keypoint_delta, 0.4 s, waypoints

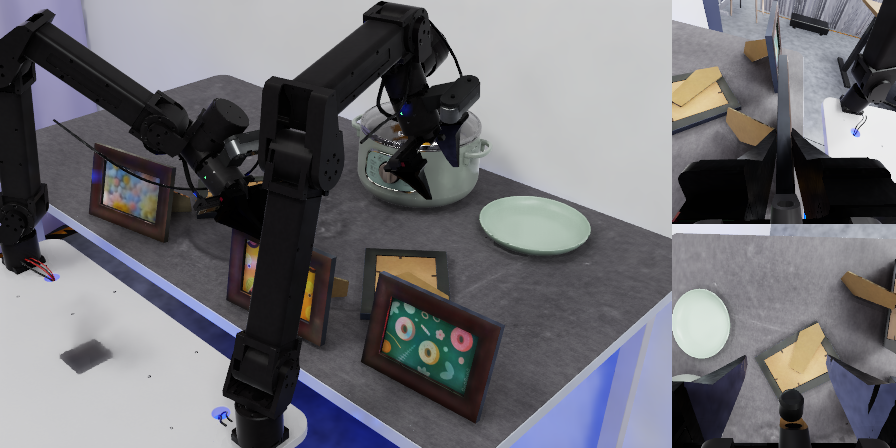R 156 542 1067, 38 93 0, -56 23 -79, 79. L -102 632 1049, 62 50 -61, -60 -20 -77, 13. Camera 772, 0 50 86, 100 -1 0

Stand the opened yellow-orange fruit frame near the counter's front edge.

R499500500503498505498501498 L501512501506502509490498487
